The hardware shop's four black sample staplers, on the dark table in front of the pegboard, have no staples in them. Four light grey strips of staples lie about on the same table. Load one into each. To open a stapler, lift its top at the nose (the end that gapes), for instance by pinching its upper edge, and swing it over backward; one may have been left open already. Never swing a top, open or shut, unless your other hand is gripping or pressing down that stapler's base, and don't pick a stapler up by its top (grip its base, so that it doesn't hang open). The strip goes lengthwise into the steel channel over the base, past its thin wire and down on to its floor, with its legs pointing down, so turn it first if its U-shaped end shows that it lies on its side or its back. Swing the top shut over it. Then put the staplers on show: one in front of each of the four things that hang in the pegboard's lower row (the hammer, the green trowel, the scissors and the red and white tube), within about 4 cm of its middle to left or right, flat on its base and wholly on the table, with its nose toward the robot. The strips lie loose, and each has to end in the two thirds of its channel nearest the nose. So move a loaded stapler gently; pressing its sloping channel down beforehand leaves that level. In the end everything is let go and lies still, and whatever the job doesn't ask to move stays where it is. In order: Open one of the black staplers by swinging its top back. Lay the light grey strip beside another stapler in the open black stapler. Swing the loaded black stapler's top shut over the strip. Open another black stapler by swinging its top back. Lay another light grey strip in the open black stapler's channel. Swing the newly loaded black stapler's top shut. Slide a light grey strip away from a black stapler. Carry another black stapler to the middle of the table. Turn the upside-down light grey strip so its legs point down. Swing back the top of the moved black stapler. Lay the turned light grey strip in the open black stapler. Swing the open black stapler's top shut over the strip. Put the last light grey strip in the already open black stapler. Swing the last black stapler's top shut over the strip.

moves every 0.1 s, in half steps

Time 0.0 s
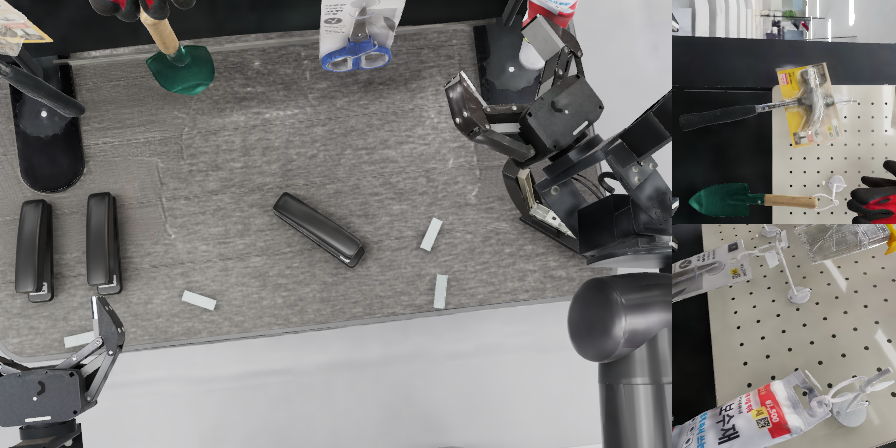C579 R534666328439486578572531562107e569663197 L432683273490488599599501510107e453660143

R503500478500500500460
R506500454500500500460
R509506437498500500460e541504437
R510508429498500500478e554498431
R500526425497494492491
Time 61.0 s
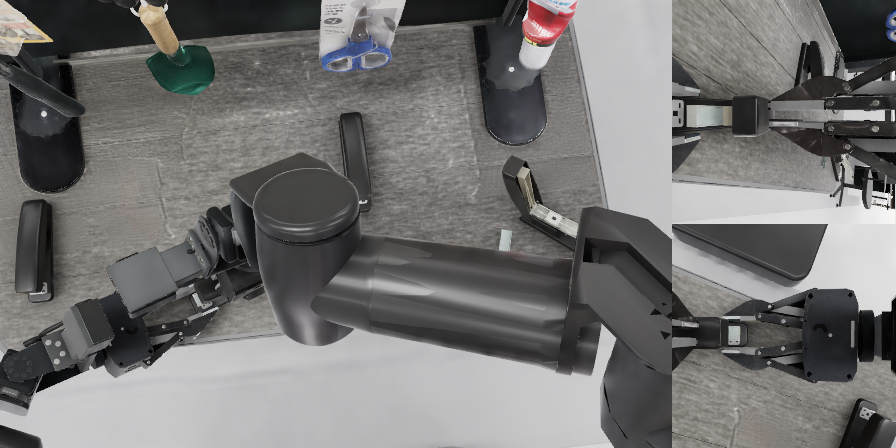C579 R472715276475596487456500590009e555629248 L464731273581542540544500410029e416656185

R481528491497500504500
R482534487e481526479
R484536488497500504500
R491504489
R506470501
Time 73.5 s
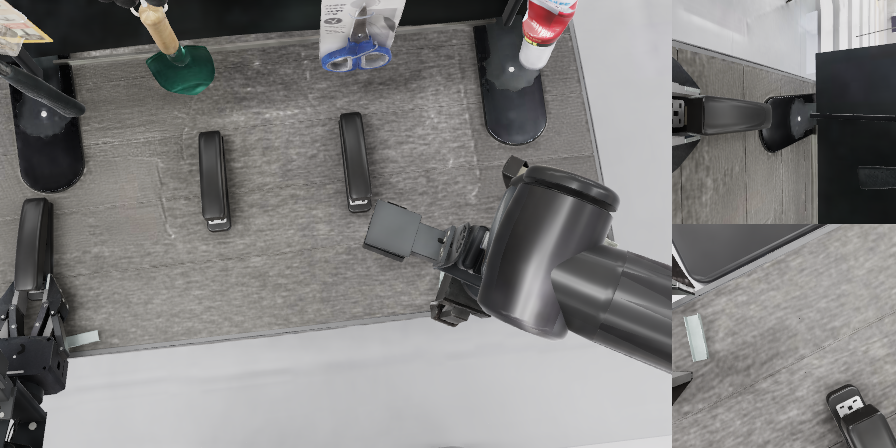C579 R536729276492600501534501594059e594632238 L414732277493543590600500508029e407652166

R499494508500464486500
R499494510500470488500
R499496508499476490500
R495496503501486496500
R495496503
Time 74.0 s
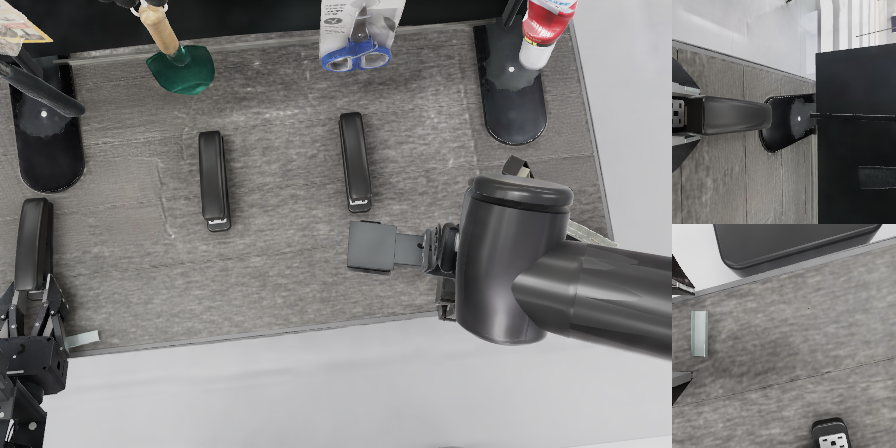C579 R537728277500600500514500599059e590626245 L414732277493543590600500508029e407652166

R496498501
hold
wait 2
R490516499 L504476501500502500490
R484532502 L510450501500506500490
R488534496498500500492 L527440498502514500490
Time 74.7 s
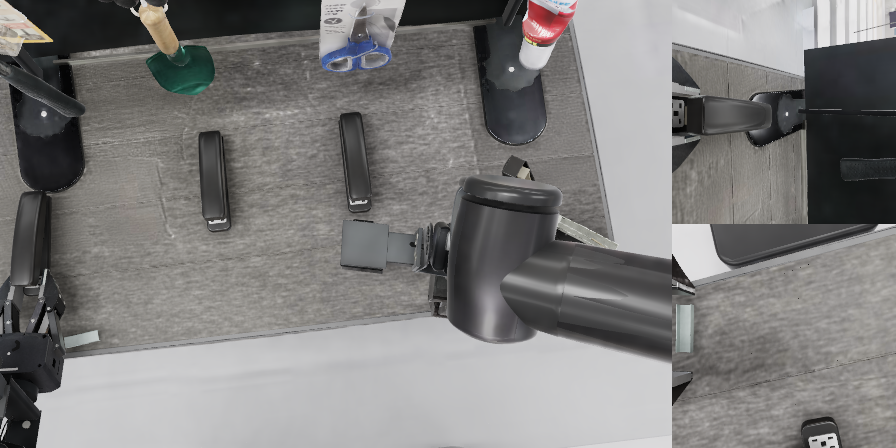C579 R535731278499600501514500599058e587627245 L416725278496542591600500504029e403648165

R495528495498502498492 L539444493500522500490
R499522496498502498495 L542454492498522500490
R497514495500500500477 L551468493500526500490
R498506498500500500477 L568480491498534498490
R500502498500500500485 L545494494498522500490
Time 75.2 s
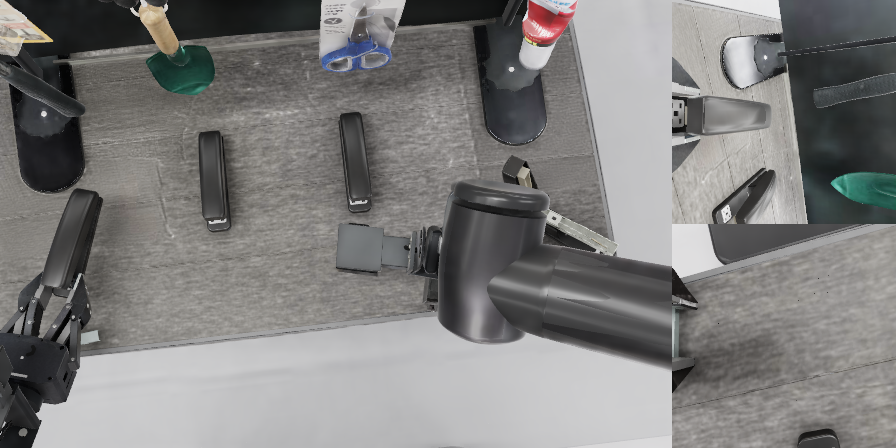C579 R534735278500600500514500599039e585629244 L429716277517542589598500481029e396642164

R500502498500500500492 L540494499500522500490
R500502498500500500492 L561500496500532500490
R500492498501504508492 L569502495500536502490
R500480500502510516490 L569502497500536500490
R506478501505518523490 L569502497500538500490
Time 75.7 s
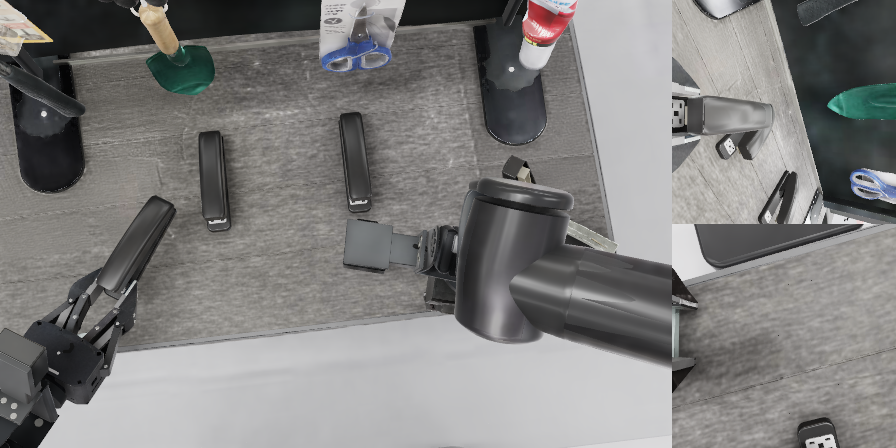C579 R533732278492600502519499598039e590629242 L445715275543542580588500452029e395642168

R506480501506522529490 L569502497500536500490
R509490495506524531490 L569502499500536500490e515516522
R511498495508524529490 L571502498500536500490
R511504491508522529490 L569502499500534500490
R511504491508522529490 L571502500500536500490
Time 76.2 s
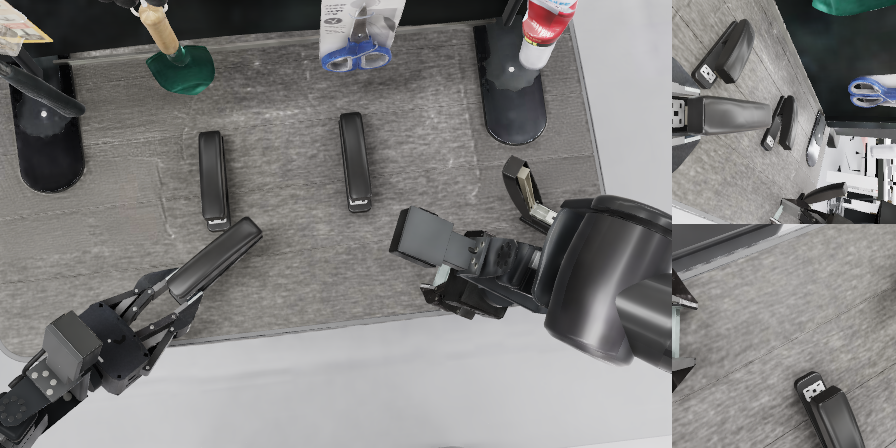C579 R533729279466593515538499592039e606631231 L464715274568542560566500425029e399645175

R513504492509522525490 L567520499500534500490
R511506491509520523490 L561536500500530500490
R507506491506514517490 L542534500498520500490
R510506489508514517490 L534540503498516500490
R505500497513518522490 L532554500500518500490
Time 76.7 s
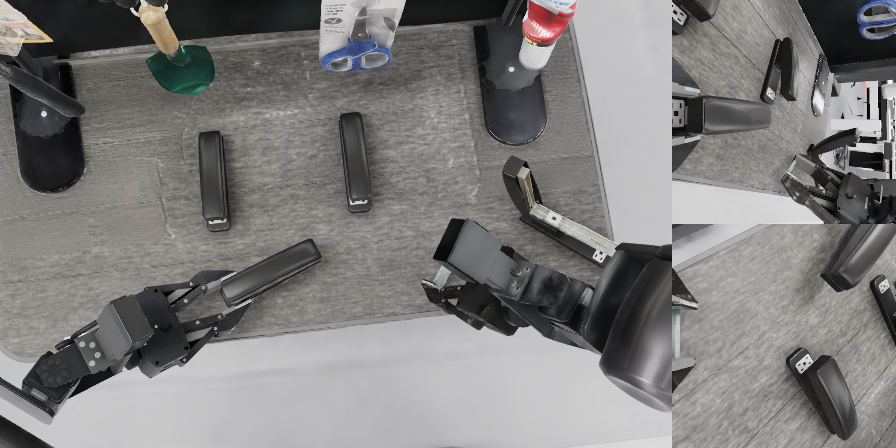C579 R533729280451581531552500585039e614633220 L476724273580542543547501412029e408651184

R510506489506514513490 L524544499498512500490
R510508489508514515490 L508534501
R504500501517520523490 L501530504
R514510490517522523490 L504524499
R510512485515522522490 L504508499
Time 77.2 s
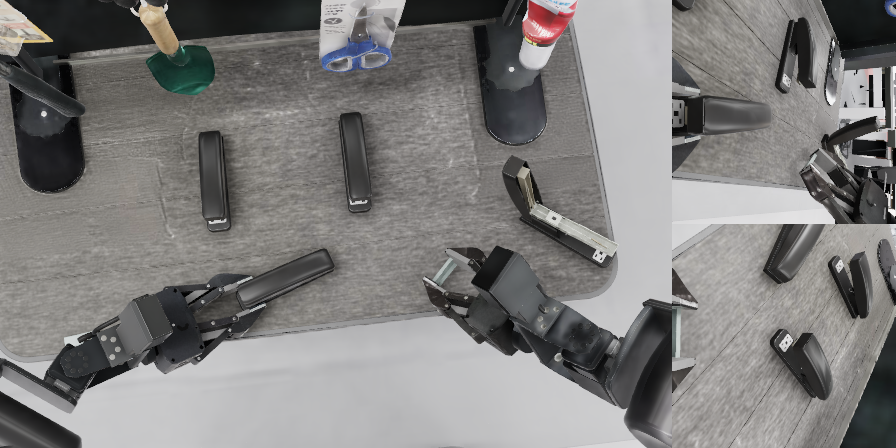C579 R534728280443565550565499576039e616636211 L478731273581543540544500410029e415655189

R510512487517522523490
R506510489519522523490e483540449
R504512486519522521490
R502514486519524521490
R502514488522522519490
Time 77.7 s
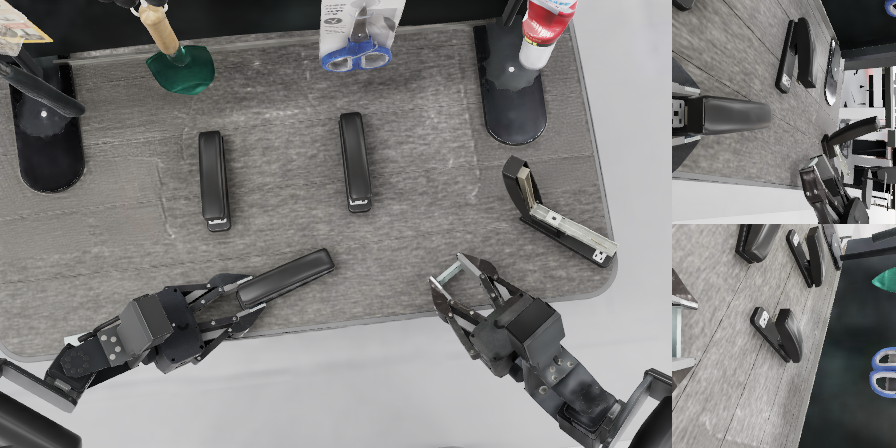C579 R535728280444540573579500561039e610646200 L478731273581543540544500410029e416655189

R501512490522522517490
R501514492524522517490
R499516492524522517490
R497524492518518513490
R495526493513514508490
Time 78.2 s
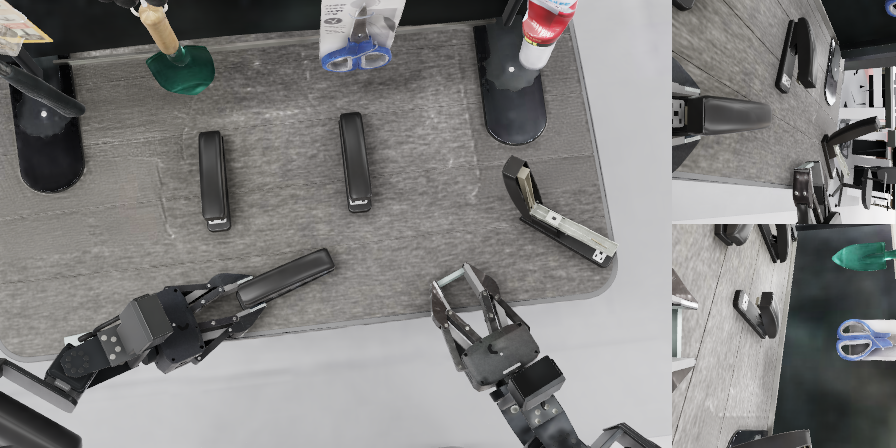C579 R536729279453517587588500547039e593658194 L478731273581543540544500410029e416655189

R496516497505508505518
R494506501502504502518
R499500506500502500513
R499500504
hold
